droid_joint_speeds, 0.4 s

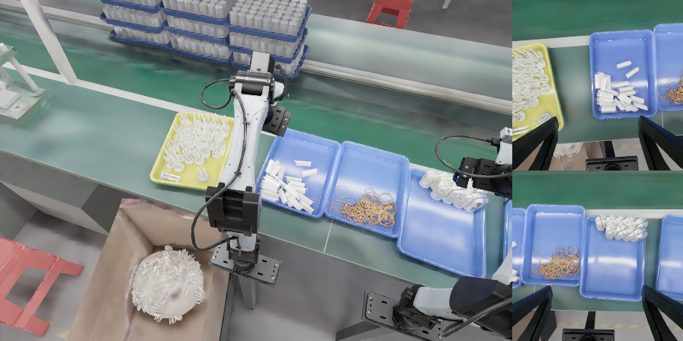R joints -12 78 98 -83 -7 -11, 282 -268 312, 47 3 -88, 3 -100 -2, 98. L joints 10 83 100 -83 5 12, 299 266 302, 43 -2 -90, -6 -100 -1, 84. Camera -234 107 923, 52 18 -84, 33 -95 -1

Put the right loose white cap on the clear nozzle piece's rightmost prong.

[0.00, 0.00, 0.00, 0.00, 0.00, 0.00, 0.00, -0.23, 0.40, 0.15, -0.01, -0.09, 0.21, 0.29]
